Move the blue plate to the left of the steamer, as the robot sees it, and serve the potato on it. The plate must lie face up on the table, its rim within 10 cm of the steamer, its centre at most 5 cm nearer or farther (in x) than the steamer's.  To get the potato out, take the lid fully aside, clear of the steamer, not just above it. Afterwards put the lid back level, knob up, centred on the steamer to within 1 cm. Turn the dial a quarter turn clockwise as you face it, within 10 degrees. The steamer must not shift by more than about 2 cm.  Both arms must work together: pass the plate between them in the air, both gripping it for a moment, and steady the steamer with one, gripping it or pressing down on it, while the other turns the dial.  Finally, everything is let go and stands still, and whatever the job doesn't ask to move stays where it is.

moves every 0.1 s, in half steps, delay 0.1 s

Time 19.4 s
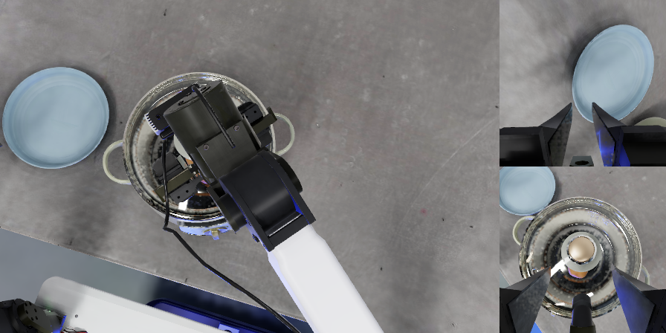C578 R485646289473588539582501557070 L393680295529591530561459567024

L501492502
L501496502
L501496502
hold
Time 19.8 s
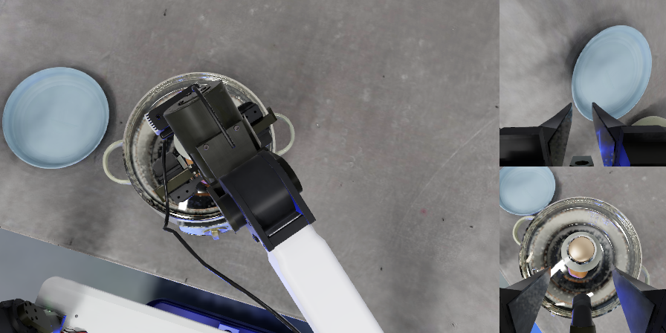C578 R485646289473588539582501557070 L393680295529591530562458567024

hold
hold
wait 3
R493510506
R489522514
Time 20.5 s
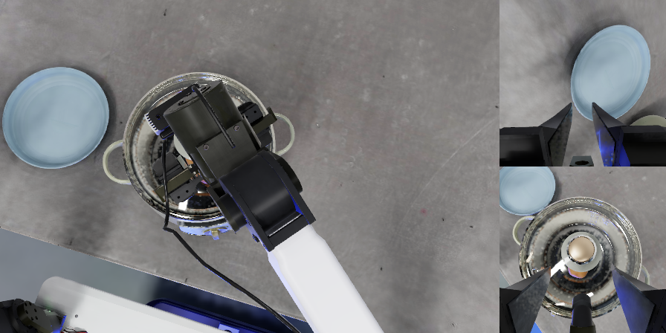C578 R485646290472588539582501557070 L393680295529591530562458566024

R482538522500500500495
R477554528499500498495
R478552530499500498495
R479544527
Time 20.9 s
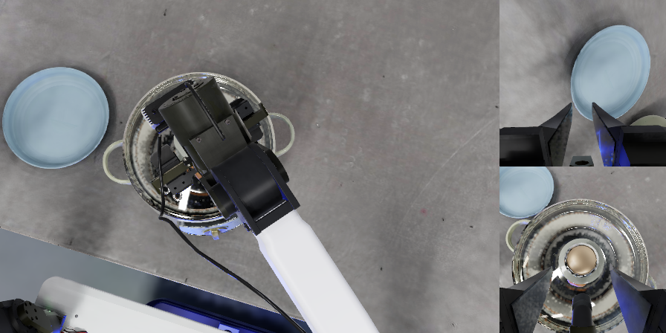C578 R482653294473588539582500557065 L393680296529591530562458566024

R485532519
R488520514
R492512509502500499460
R497510503500500500460
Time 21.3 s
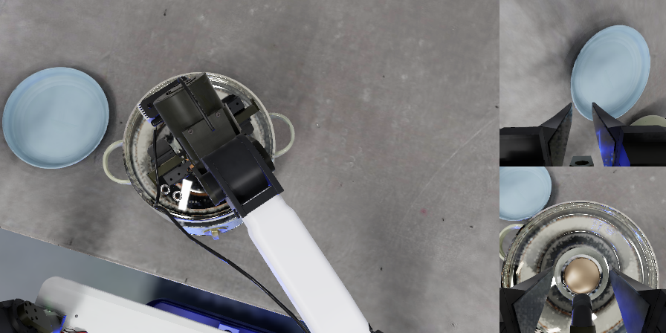C578 R480657297472588540582500557051 L393679296529591530562458566024

R498506501499500498460
R498506499499500498460
R498506499499500498460
R498506501499500498460
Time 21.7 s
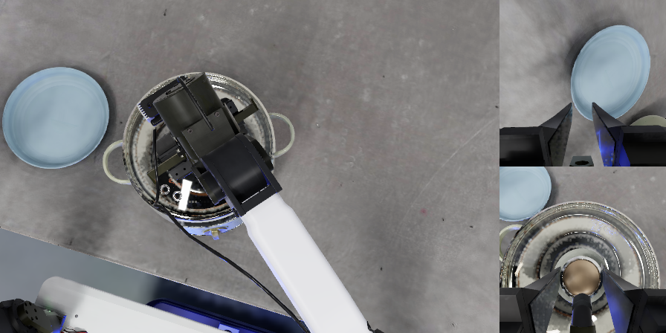C578 R480657297472587540582500557046 L393679296529591530562458566024

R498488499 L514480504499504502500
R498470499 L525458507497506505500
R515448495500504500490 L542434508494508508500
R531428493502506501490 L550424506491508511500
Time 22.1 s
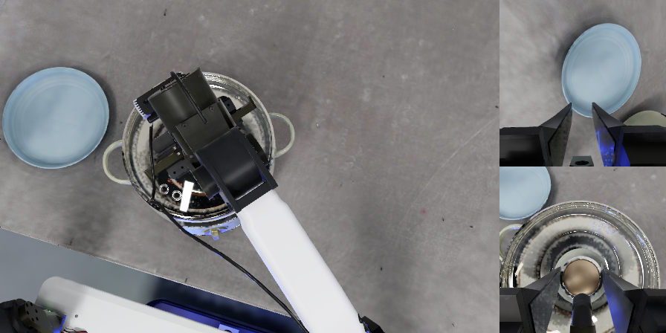C578 R480656296475589537582500557046 L397672298528591529566460563024

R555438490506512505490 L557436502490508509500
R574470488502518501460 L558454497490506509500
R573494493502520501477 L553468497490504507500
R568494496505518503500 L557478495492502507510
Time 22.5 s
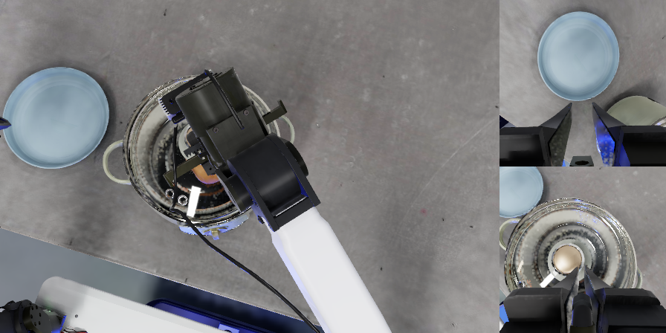C578 R492648293477589540587500549000 L409660299525594523573466560024

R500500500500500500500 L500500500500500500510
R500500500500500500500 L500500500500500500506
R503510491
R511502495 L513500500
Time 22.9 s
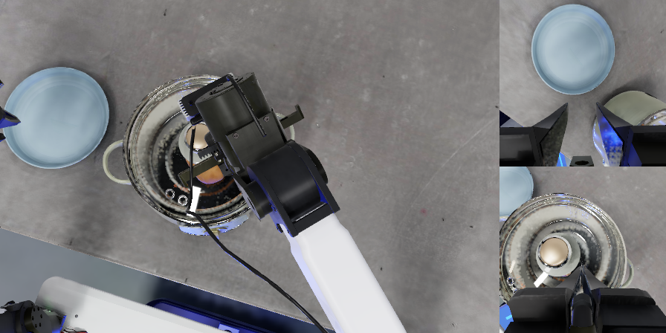C578 R494649292478589540588500548000 L411659298525594523573466559033

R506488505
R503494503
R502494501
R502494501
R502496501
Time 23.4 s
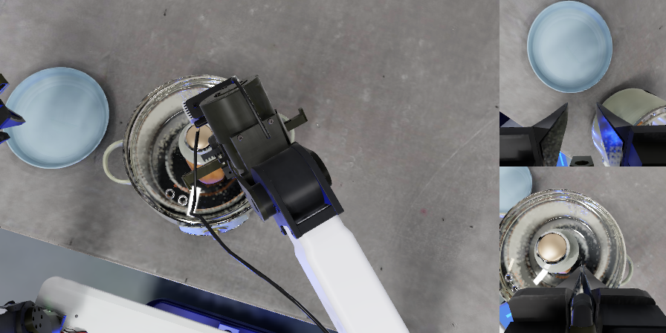C578 R495649292478589540588500548000 L412659299525594522574466559033

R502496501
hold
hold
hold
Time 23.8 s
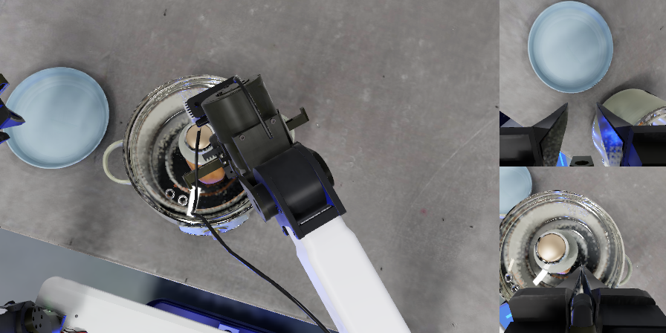C578 R495648292478589541588500547000 L412659298525594522574467559033

hold
R493498498502498501514
R486498496505496503512
R477496492508494506528
R472494490511490507520
R470492490511490507530
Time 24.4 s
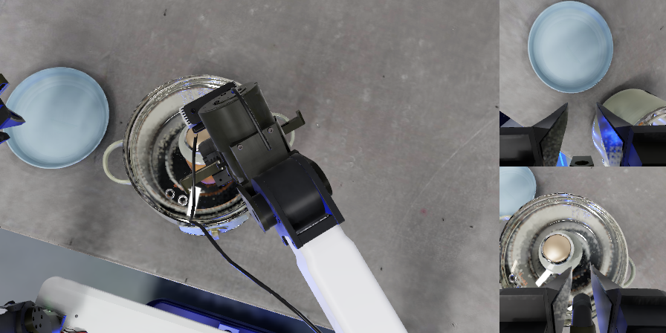C578 R493648291475587543587500549025 L412659298525594522574467559033

R472494492511492507521
R477496492508492506511
R484498496505494503500
R484496496505494503520
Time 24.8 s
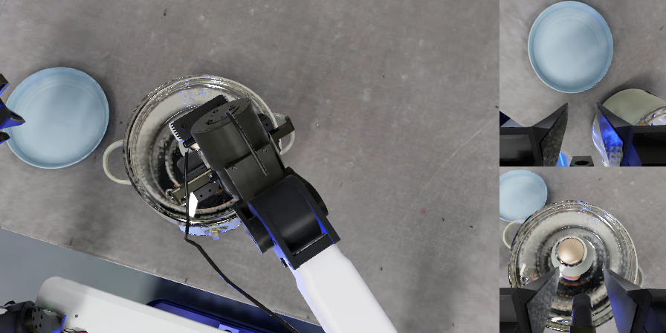C578 R489647290470583547585500553050 L412659298525594522574467559033

R484498494505494503520
R481498493506494505512
R482498495506494505500
R486498496503496503500
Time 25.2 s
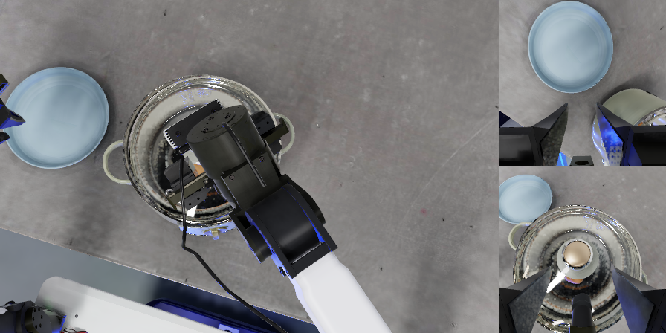C578 R487647289467581549584500555070 L412659298525594522574467559033

R493498496
R495500497
R495500497
R495502497
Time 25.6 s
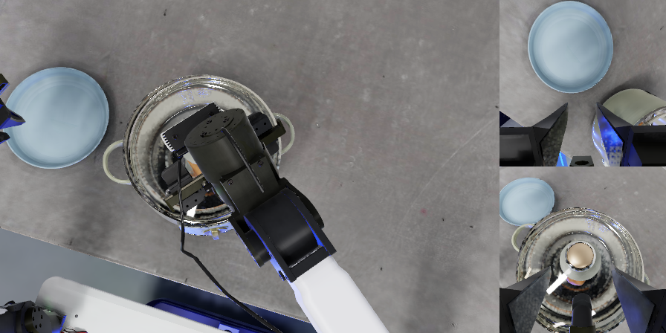C578 R486646289466580550583500556070 L412659298525594522574467559033

R495502497
R498502499
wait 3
R492516509
R487530519
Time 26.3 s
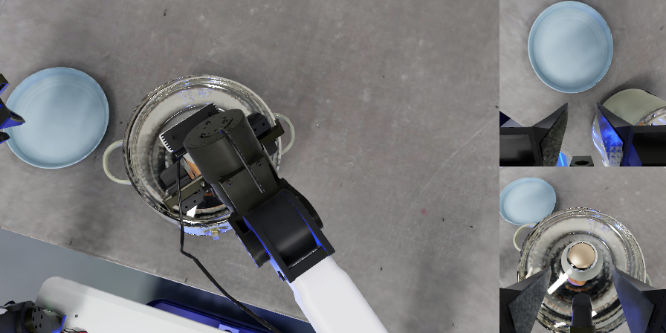C578 R486646289466580550583501556070 L412659298525594522574467559033

R479546529499500498494
R478554532499498498494
R482542524500498500494
R487524519
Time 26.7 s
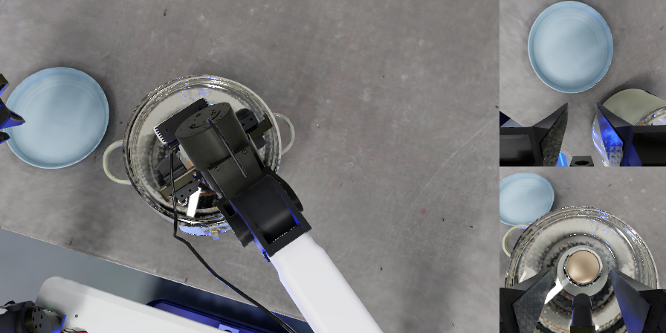C578 R482655294466580549582500557064 L412659299525594522574467559033

R493512512502500499460
R498508507500502500460
R499502504500502500460
R499502502500500500460
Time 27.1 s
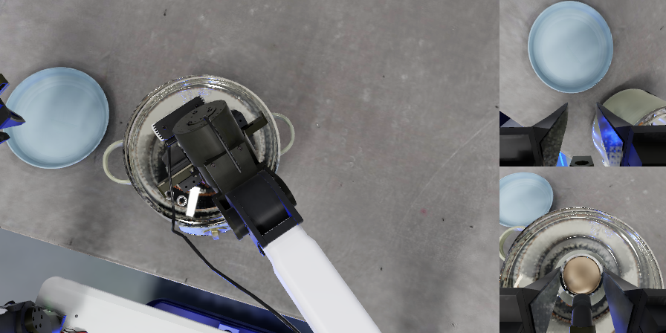C578 R481657295466580549582500557045 L412659299525594522574467559033

R499502502500500500460
R499502502500500500460
R499484502 L518500499499502502500
R500464500 L539502497
